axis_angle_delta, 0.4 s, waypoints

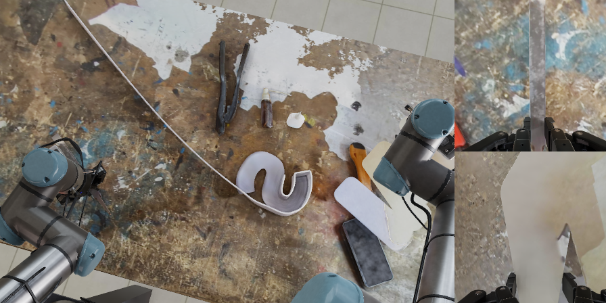R 705 -432 117, 25 -24 -94, -80 49 -34, 58. L 358 337 41, 1 0 -100, 80 -61 1, 20. Camera 286 -52 1174, 23 6 -97, 26 -96 0

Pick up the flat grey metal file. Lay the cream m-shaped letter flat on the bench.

right position: -2.2 7.3 6.8; rotation: 0.73 0.46 -0.50 18.7; gripper: 1.9
left position: 0.1 -1.5 12.1; rotation: -0.07 -0.35 -0.94 22.2; gripper: 0.0
